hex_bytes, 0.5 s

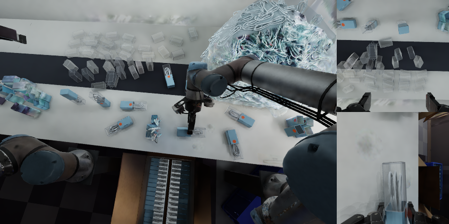R 67 723 140, -9 70 -71, -9 -71 -70, 39. L -505 334 356, 6 88 48, -99 0 11, 88. Camera 754, -5 95 31, 100 6 0

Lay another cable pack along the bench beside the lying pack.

8058CC68A8008008008C9800800800800800800003
